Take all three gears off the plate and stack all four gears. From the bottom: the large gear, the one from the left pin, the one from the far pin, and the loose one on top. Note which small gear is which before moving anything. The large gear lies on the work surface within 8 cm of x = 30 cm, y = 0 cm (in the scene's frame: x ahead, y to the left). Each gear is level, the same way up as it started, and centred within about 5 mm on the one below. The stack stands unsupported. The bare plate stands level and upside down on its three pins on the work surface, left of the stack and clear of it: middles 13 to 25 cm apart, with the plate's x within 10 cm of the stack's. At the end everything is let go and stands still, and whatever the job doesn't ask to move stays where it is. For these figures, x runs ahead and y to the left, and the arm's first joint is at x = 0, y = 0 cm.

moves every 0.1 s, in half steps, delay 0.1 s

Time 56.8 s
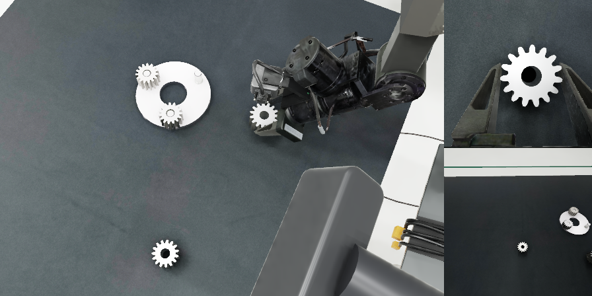C569 R517666324441579516526500597050

hold
hold
R502502499500500500517
R502502499500500500517
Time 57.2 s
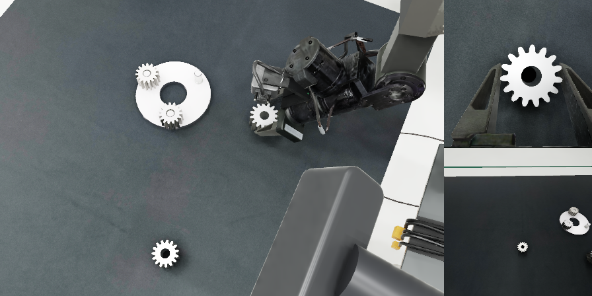C569 R517665324441579516526500597051

R500502500500500500514
R504504498
R504504498
hold
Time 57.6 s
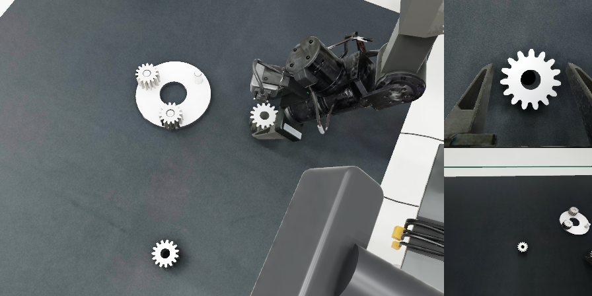C569 R516665324440578516526500597065

hold
R500470500
R500440500
R462428505501500506500
R432438507503500510500
R439464503
